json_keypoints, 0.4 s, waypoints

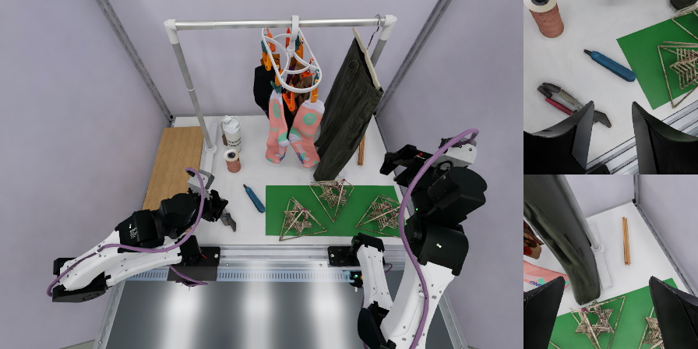R 194 -354 380, 95 -25 -17, -27 -95 -17, 86. L 140 173 243, 75 -47 -46, -46 -88 16, 39. Camera -122 17 865, 49 3 -87, 0 -100 -3
{"right": {"points": [79.3, -324.0, 400.3, 208.4, -303.4, 389.3, 179.3, -404.0, 371.5]}, "left": {"points": [49.6, 230.0, 298.6, 126.2, 147.4, 247.6, 153.0, 199.1, 238.4]}}

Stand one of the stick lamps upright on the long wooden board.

{"right": {"points": [64.3, -371.4, 447.6, 186.3, -418.7, 438.5, 110.9, -493.4, 434.1]}, "left": {"points": [29.5, 108.0, 264.7, 73.9, 7.8, 207.8, 117.1, 46.6, 203.1]}}
